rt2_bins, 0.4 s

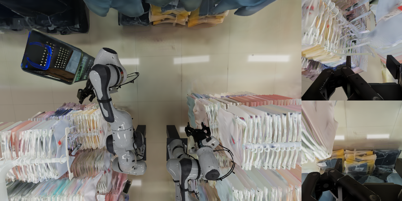R 350 -252 995, 47 2 -88, -1 100 2, 87. L 508 414 1116, -75 56 -35, -7 45 89, 61. Camera 624 6 1901, -14 4 -99, 0 -100 -4

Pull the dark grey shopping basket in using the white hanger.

0 128 128 128 128 128 128 0 93 130 179 180 140 150 77
